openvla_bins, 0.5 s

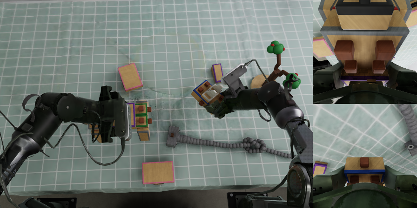R 188 -6 832, -46 5 89, -74 54 -41, 63. L -89 35 721, 51 14 85, -5 -98 19, 63. Camera 856, 0 -38 -93

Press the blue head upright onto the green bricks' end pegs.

101 131 102 104 116 194 56 132 132 94 184 141 151 57
